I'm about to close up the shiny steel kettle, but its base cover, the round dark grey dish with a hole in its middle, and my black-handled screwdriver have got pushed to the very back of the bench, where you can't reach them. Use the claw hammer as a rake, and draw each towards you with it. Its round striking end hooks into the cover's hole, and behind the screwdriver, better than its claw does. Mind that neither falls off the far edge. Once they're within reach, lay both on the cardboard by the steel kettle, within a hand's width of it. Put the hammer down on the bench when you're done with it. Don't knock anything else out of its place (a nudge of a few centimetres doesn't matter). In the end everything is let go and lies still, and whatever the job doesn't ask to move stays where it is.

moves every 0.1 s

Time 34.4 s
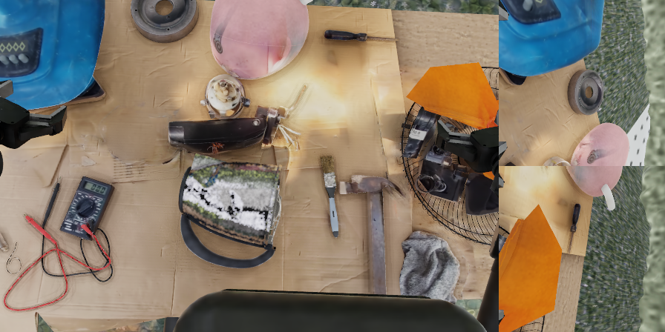C576 R594696322484559579598503517107e571660200 L406696334536560572590500456107e409651213

R496502491499501500460
R492504482497501500460
R486509467494502499460e501496470
R482510458493503499478e502493461
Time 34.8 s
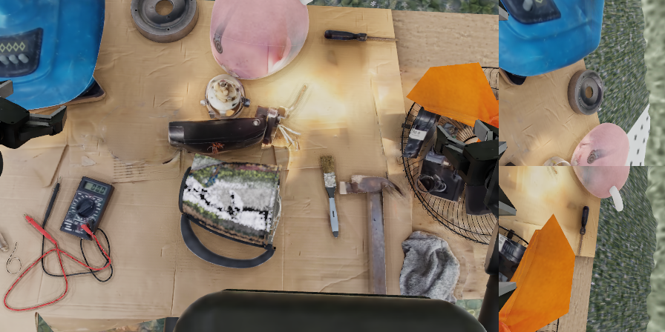C576 R590698313487563576599503514064e570659193 L406696334536560572590500456107e409651213

R477513447491503499491
R474514442490503499500
R472515440490504499500e489483451
R473515440490504499500e493479451
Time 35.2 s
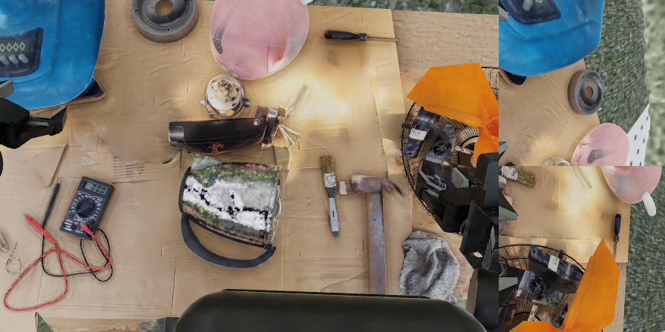C576 R581703291493573568600503507058e565653175 L406696334536560572590500456107e409651213

R473515439490503499500
R473514439490503499500
R473515439490504499500
R473515440490504500500e493468459
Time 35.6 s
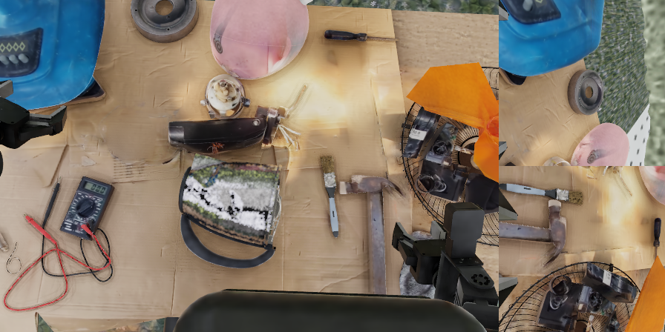C576 R570709269498581558600502501058e559644159 L406696334536560572590500456107e409651213

R475517444491503500500e498468464
R480518447492502499500
R483522453493502500500
R487525457493502500500
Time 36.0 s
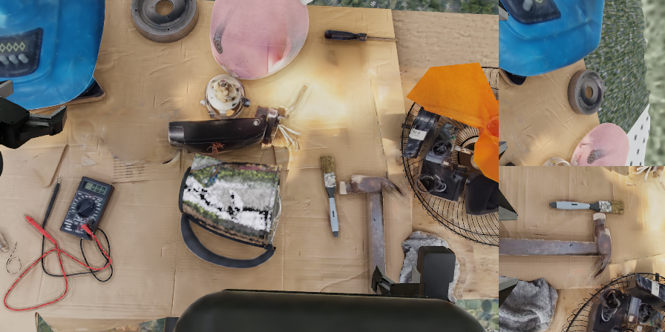C576 R563716250501587550600501497058e557633148 L406696334536560572590500456107e409651213

R491528462494502500500e509484487
R492528465495502500500e513487490
R494527467495501500500
R494524470496501500500
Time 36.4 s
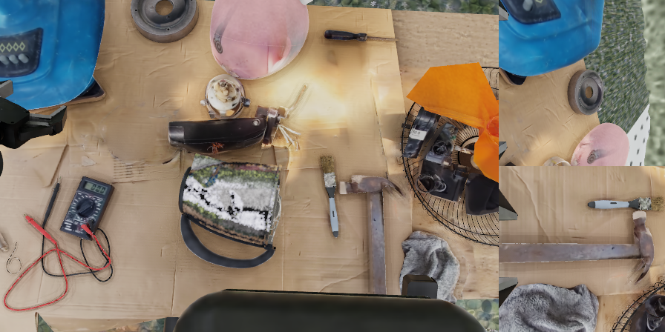C576 R560727237502589545600500494058e560628144 L406696334536560572590500456107e409651213

R495518478497501500500e513495497
R496514483e519497499
R499507492
R499503495
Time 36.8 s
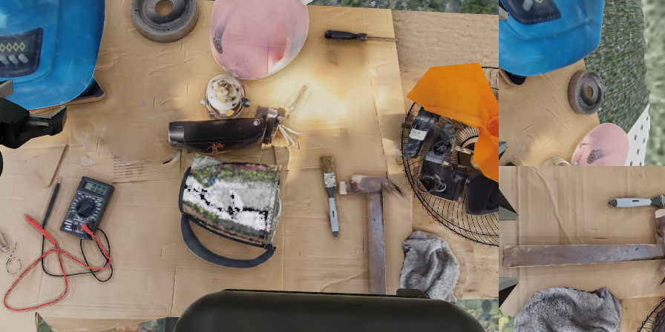C576 R559731232503590543600500494058e564627144 L406696334536560572590500456107e409651213

hold
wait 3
R503508501499500500500
R506514503
R507513504499499500500e520510509
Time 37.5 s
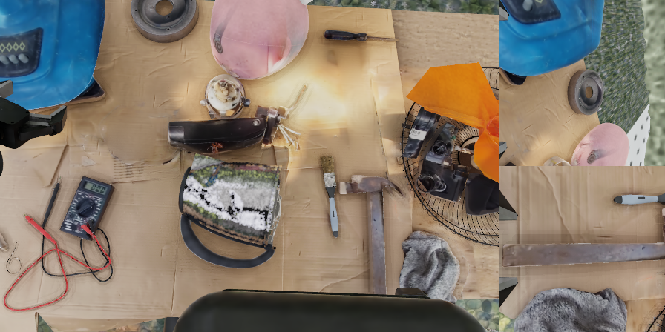C576 R560734232502591541600501493058e565629145 L406696334536560572590500456107e409651213

R505510506e524508510
R502509506
R499508506
R500507505e515506508
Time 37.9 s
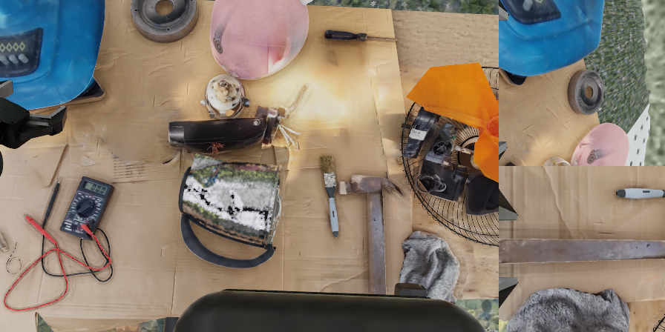C576 R561738233502591541600500494058e570631147 L406696334536560572590500456107e409651213

R500506505e519505509
R501507505
R499507504
R500504503501500500460
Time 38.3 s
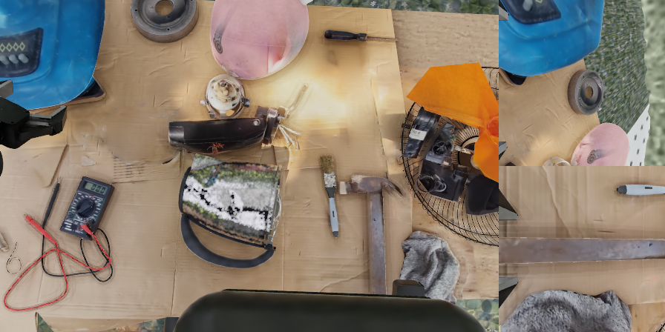C576 R561740234502591541600500494058e575633150 L406696334536560572590500456107e409651213

R500501502501500500460e507501503
R500500501500500500460e507500502
R500500501500499500471
R499500501500500500475
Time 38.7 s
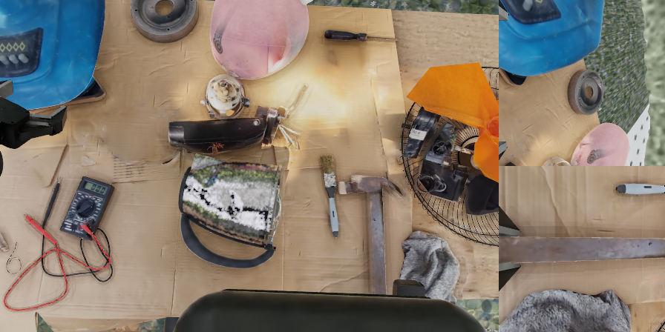C576 R561741235502591542600500494026e577633150 L406696334536560572590500456107e409651213

R499500501500500500475
R499500501500500500475
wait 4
R499492501501500500490
R499483501502500500490
R500469501505499500490
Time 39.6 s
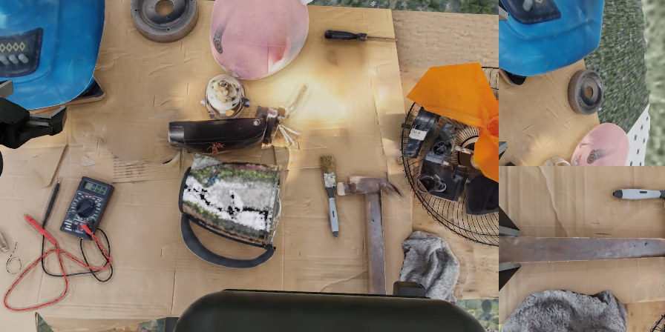C576 R560736234502590543600500494026e578630149 L406696334536560572590500456107e409651213

R502459502507499499490e516474486
R503454503509500499490e517469485
R502453504510500500490
R501453507512500500490
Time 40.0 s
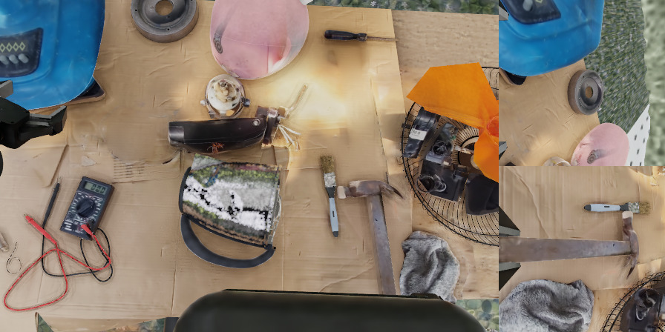C576 R561719236503584554600500495026e582619143 L406696334536560572590500456107e409651213

R502453510513500499490
R502455514514500499490
R502457518515499499490
R502464518512496496490
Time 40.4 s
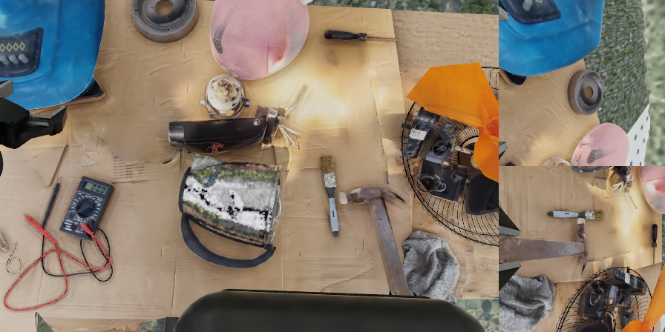C576 R561703241504573569600499496026e585610139 L406696334536560572590500456107e409651213

R501471516510493493490
R501480513506489489490
R500487508503486485490
R499489507503484483490
